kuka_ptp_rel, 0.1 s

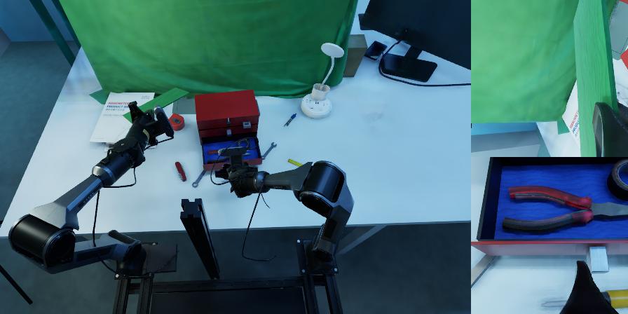R joints 61 101 -50 -70 35 110, 291 -33 73, 67 7 -74, 11 -99 0, 38. L joints -26 67 -47 78 24 -9, 374 236 275, 93 2 -37, -35 -27 -90, 4. Camera -199 -25 914, 54 -1 -84, -2 -100 0

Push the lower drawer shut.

R: PTP_REL {A1 0.02, A2 -0.02, A3 -0.06, A4 0.15, A5 0.04, A6 -0.17}
R: GRIP(36.3)
L: PTP_REL {A1 -0.12, A2 0.07, A3 -0.03, A4 0.03, A5 0.08, A6 -0.09}
L: GRIP(0.0)
